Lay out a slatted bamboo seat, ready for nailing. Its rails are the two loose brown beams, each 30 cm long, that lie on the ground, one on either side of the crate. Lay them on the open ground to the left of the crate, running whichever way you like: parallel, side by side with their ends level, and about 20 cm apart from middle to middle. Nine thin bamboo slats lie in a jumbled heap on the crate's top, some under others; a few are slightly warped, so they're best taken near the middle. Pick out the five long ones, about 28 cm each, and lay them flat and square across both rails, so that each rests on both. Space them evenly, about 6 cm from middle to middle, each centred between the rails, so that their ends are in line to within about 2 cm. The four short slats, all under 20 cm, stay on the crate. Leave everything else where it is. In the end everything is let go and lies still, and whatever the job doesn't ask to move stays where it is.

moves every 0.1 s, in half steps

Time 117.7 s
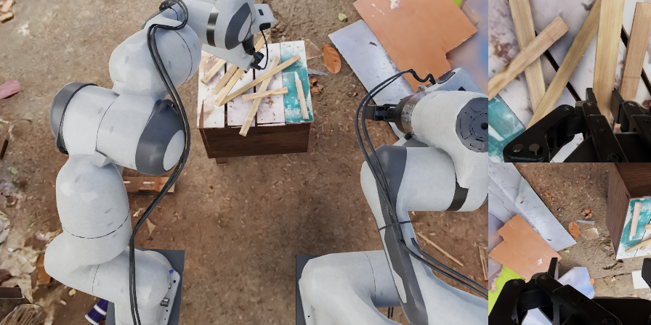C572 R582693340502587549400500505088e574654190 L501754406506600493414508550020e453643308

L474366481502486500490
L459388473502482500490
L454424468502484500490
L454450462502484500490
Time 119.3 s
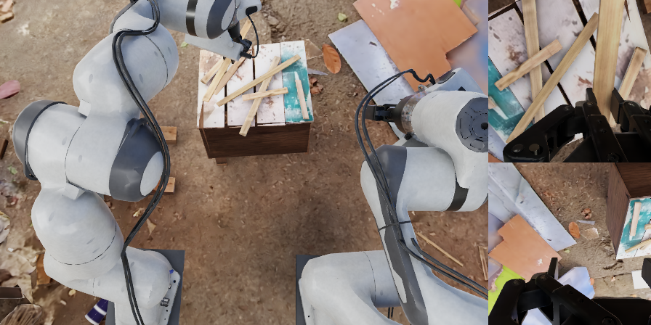C572 R582693340502587549400500505088e574654190 L492736400506600496409507541020e447634296

L501502504
L501502504
L501502504
L501502504
L501502504
L501502504
hold
L470514495502496500490
L441524487502490500490
L396538472504482501490
L360544459506476501490
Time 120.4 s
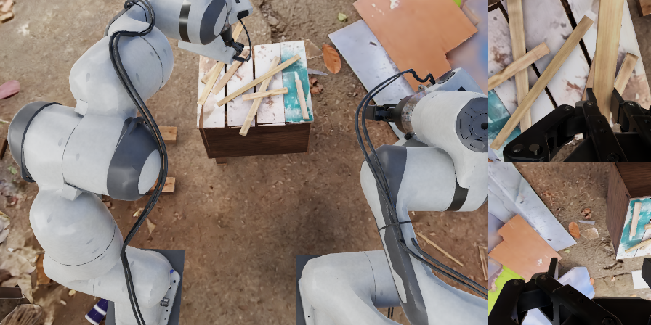C572 R582693340502587549400500505088e574654190 L485740400506600498407506536020e445633295

L337546445508472502490
L327546434510472502490
L328548428510472502490
L331550427510472502490
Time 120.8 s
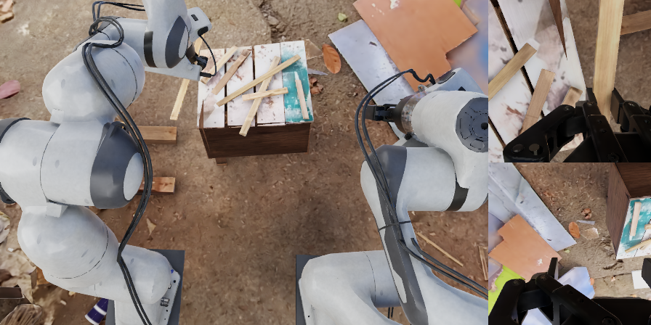C572 R582693340502587549400500505088e574654190 L459750395504600503402503521020e440630289

L337558426510472502490
L341564427510474502490
L351578428509474504490
L357588429509476504490
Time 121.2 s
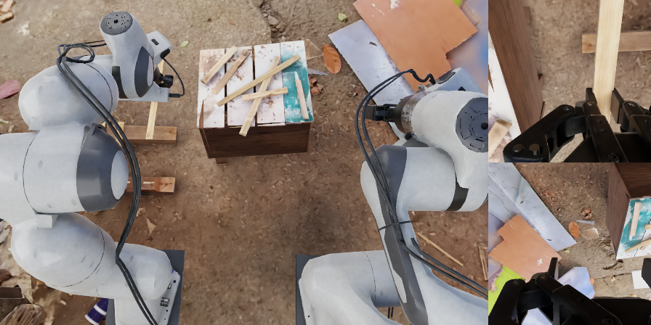C572 R582693340502587549400500505088e574654190 L435761386502600508400501504020e435628286

L373602429506484501490
L383616432504492501490
L401636436
L412650441
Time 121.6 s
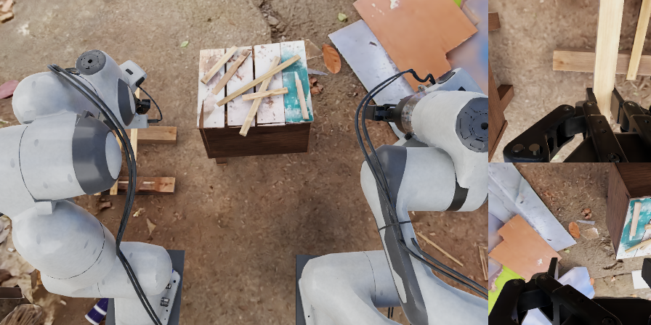C572 R582693340502587549400500505088e574654190 L417778375501599510400501496020e431631291

L423662444
L435670449500506502490
L447676458498506501490
L457680467498506500490
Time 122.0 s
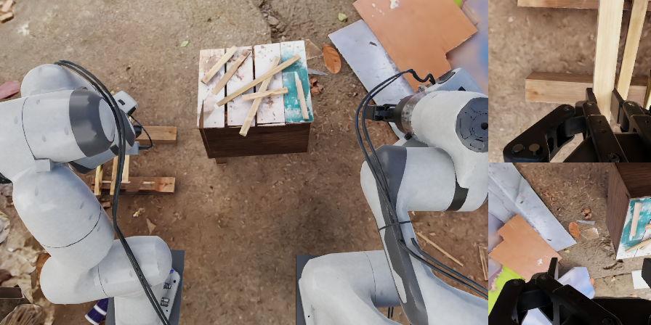C572 R582693340502587549400500505088e574654190 L406801365499599510400500496020e424641307

L471672484
L481664501
L492642515
L501624521502506499490
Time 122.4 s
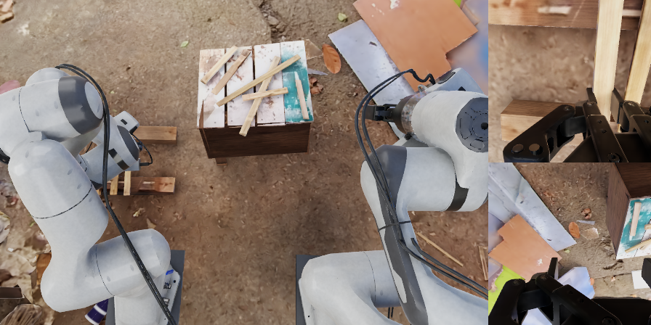C572 R582693340502587549400500505088e574654190 L402823361499600509400500496020e413658321

L504594524502506499490
L504572524502506499490
L503550521502508499490
L501536519502508499490
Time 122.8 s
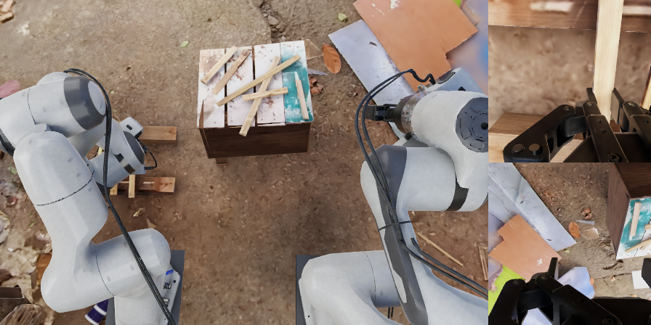C572 R582693340502587549400500505088e574654190 L403833362499600509400499495020e410668326

L502522517502508499490
L502514515500508498490
L503508513501508496490
L503506513501508496490
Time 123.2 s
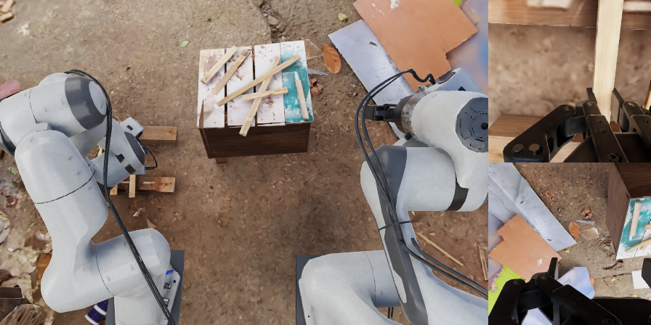C572 R582693340502587549400500505088e574654190 L403835363499600510400499496020e409670327

L503506511500508498490
L504506509500508498490
L504506507500506498490
L503506505
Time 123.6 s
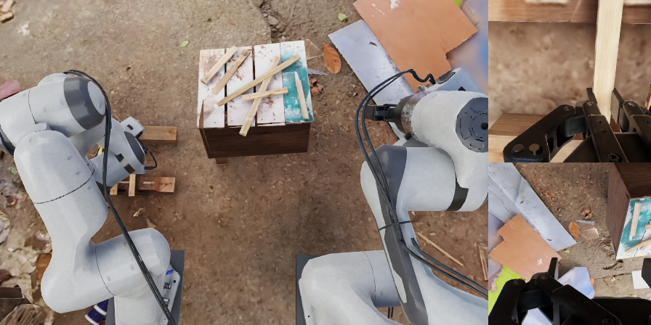C572 R582693340502587549400500505088e574654190 L403835364500599510400500498020e409670327

L502504500
hold
hold
hold
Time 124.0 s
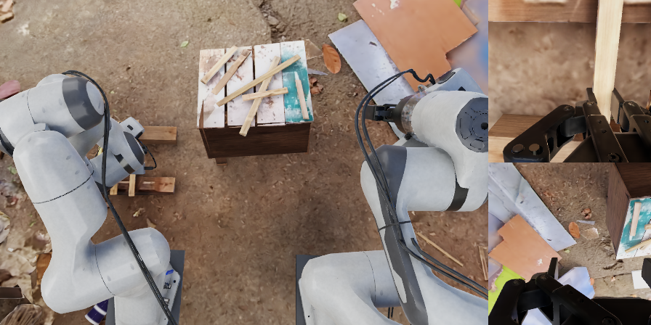C572 R582693340502587549400500505088e574654190 L403836364500599510400500499020e408671327

hold
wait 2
L500498500498500500516
L500498500498500500516
L500498500498500500516
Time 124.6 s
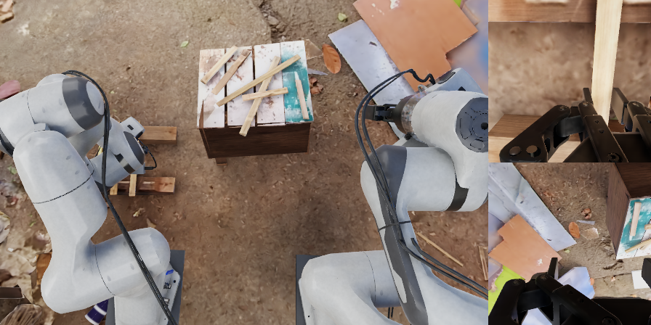C572 R582693340502587549400500505088e574654190 L403836364500599510400501499031e408671327

L498498500500500500509
hold
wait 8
L500470500
L500444500
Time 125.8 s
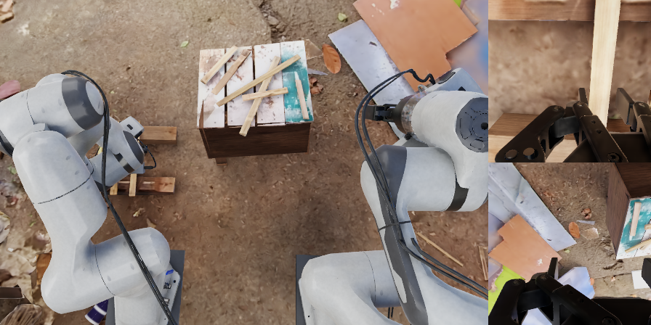C572 R582693340502587549400500505088e574654190 L403835365500599510400500499036e408669326

L501400496
L504364493
L510330492498502500500
L517310490496504499500
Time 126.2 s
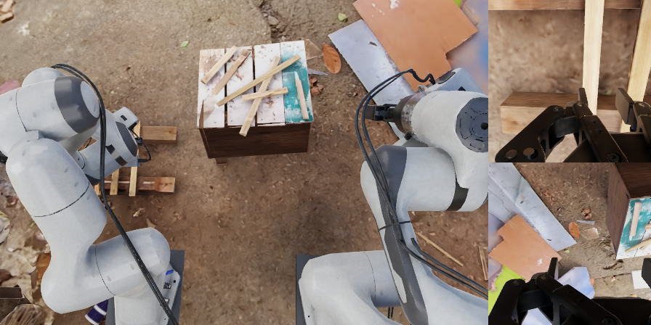C572 R582693340502587549400500505088e574654190 L402819367501599511400501501036e412656318

L534300496496514499500
L549298502496522499500
L563302512496530499500
L570310516496532499500
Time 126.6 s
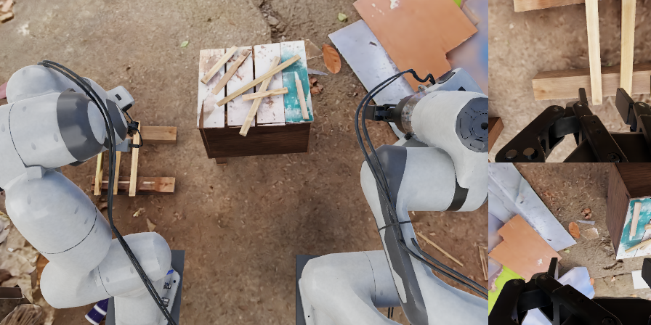C572 R582693340502587549400500505088e574654190 L407791370503600509401502514036e423636300

L573316520498534500500
L572320524498534500500
L576326527499534498500
L582330535499534498500
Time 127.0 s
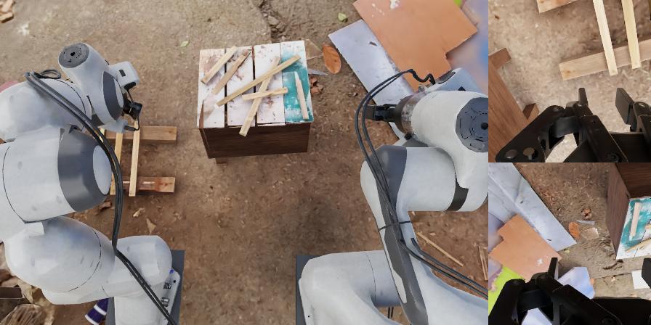C572 R582693340502587549400500505088e574654190 L418765374506600507405503531036e431627280

L598344543499536498500
L615356550499538498500
L637380553499538498500
L653400557499540498500
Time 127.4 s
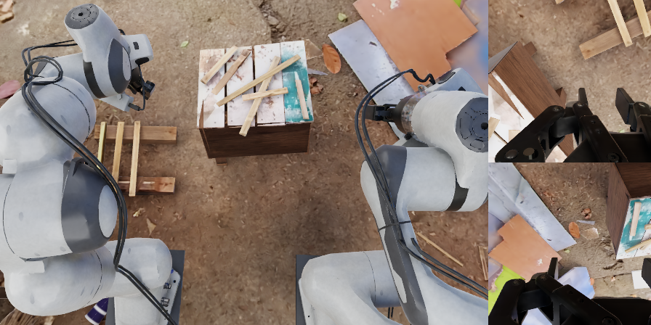C572 R582693340502587549400500505088e574654190 L434743379508600505412504548036e435624270

L667432556499540498500
L676456556497540497500
L682484556497540497500
L686504557495538497500
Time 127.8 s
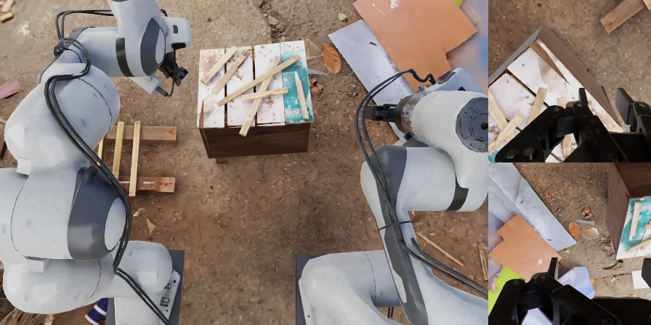C572 R582693340502587549400500505088e574654190 L458734384509599504424505565036e438625272

L687522559495538497500
L689530560495538497500
L677530557495534497500
L668530554495532497500
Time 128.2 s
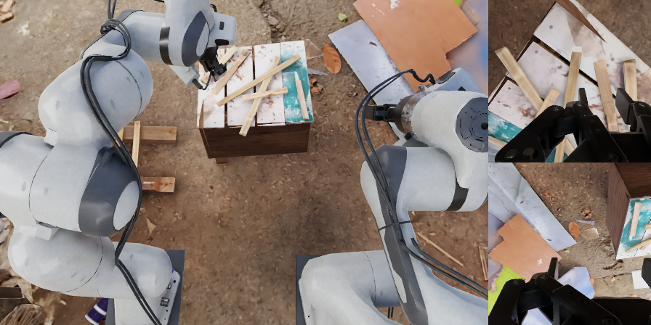C572 R582693340502587549400500505088e574654190 L484737389511599501438506578036e441628283

L644526551495526497500
L627522546495522497500
L601518540495516497500
L584516534495512497500
